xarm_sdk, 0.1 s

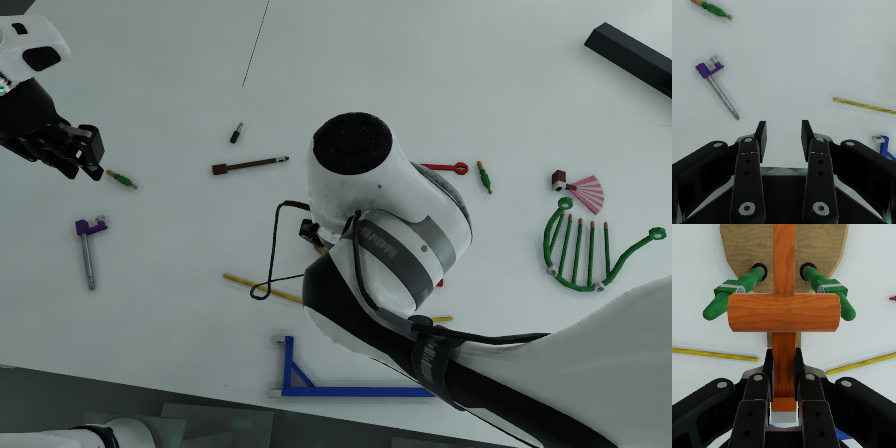R 385 30 168, 12 4 -99, -8 -100 -4, 17. L 397 418 308, -1 -1 -100, 4 -100 1, 36. Camera 140 8 756, 45 5 -89, 14 -99 1
right.set_servo_cartesian([384.7, 30.0, 168.0, -177.4, -6.7, -4.9])
right.set_gripper_position(161)
left.set_servo_cartesian([397.0, 418.0, 307.9, 179.3, 0.3, 2.6])
left.set_gripper_position(350)

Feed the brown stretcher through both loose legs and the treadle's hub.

right.set_servo_cartesian([391.7, 35.5, 146.9, -180.0, -7.8, -4.0])
right.set_gripper_position(0)
left.set_servo_cartesian([392.0, 417.7, 311.1, 180.1, -0.1, 2.9])
